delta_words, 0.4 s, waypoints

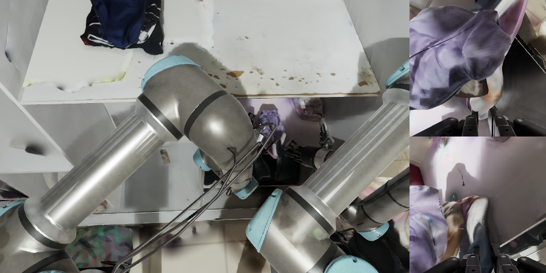R 339 1010 489, -44 73 52, 68 65 -34, 19. L 204 1011 579, 38 81 45, -43 58 -69, 17. Camera 1047, 2 88 47, 100 -3 0

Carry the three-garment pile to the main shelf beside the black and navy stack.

R up 4 near 1 tipaway 3 ccw 4 tipright 3 close 19 L left 1 up 6 away 1 tipaway 2 tipright 1 close 17
